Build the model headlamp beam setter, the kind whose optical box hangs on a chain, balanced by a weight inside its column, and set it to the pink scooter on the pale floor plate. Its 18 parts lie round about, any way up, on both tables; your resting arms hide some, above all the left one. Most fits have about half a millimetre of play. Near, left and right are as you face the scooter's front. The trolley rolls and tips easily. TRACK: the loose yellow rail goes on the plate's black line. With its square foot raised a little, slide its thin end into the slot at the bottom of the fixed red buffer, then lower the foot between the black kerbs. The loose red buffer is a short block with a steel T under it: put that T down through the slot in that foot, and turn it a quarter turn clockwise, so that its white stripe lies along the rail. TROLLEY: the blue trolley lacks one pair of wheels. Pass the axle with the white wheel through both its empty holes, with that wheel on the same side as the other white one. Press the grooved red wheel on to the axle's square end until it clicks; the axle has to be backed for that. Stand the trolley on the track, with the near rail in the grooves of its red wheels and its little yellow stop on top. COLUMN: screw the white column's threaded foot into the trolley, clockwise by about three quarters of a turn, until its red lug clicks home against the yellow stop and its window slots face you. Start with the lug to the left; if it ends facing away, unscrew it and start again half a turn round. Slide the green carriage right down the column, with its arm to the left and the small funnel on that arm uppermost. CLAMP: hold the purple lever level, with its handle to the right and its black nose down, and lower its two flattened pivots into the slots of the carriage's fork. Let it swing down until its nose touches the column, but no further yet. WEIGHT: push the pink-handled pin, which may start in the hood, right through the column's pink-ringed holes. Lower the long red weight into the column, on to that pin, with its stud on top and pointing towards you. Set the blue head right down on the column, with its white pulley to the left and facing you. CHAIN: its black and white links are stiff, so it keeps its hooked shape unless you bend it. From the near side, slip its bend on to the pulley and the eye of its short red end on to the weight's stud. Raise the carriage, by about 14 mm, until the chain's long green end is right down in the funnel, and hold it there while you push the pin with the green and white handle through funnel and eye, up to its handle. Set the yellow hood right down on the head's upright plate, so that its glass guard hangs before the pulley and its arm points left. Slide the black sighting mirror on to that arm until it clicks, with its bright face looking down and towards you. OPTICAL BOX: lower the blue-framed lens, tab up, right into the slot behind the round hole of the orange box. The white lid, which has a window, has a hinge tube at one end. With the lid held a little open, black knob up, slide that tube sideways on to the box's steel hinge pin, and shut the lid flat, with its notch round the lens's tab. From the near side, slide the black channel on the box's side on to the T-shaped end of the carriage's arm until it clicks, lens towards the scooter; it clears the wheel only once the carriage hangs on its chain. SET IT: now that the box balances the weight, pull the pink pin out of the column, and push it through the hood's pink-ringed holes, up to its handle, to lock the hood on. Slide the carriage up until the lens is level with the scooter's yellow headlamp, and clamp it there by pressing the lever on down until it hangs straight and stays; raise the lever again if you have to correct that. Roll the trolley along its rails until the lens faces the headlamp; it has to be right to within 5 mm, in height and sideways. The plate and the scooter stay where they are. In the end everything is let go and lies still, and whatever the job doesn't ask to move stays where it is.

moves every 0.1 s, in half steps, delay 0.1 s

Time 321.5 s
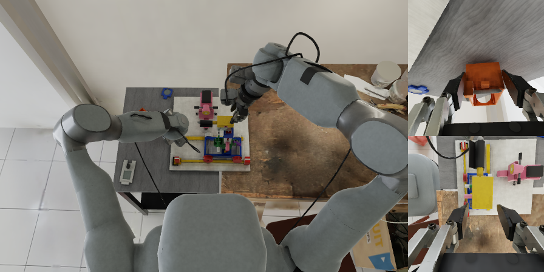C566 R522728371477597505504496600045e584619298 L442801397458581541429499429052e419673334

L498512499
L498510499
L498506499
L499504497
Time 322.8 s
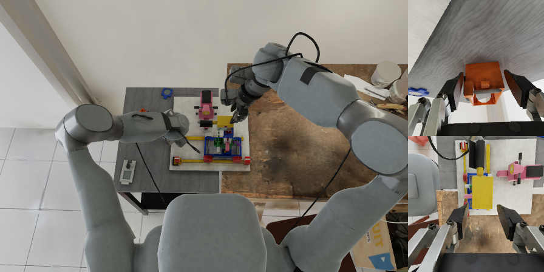C566 R522728371477597505504496600045e584619298 L442802397457581541429498429058e420674335

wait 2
L501498498
L503494495
L509482489
L515474484
L522464481
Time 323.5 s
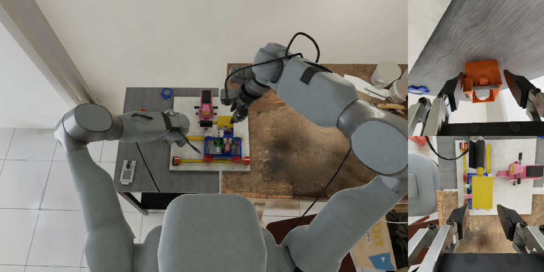C566 R522728371477597505504496600045e584619298 L443799396457581541429498429058e420671334

L527458477
L527458480500498496500
L526460486503494492500e479488489
L517468499505482482500e459504483
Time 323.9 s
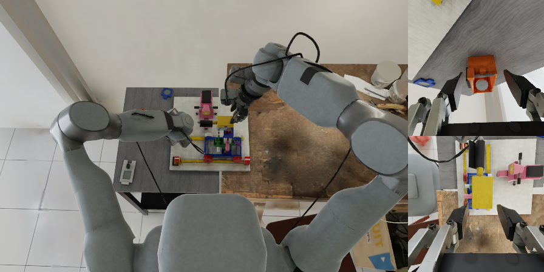C566 R522728371477597505504496600045e584619298 L447791393458581540431500428058e417668332

L513478509507472471500
L507486519509468468500
L502490523511468469500
L500496522508470472500
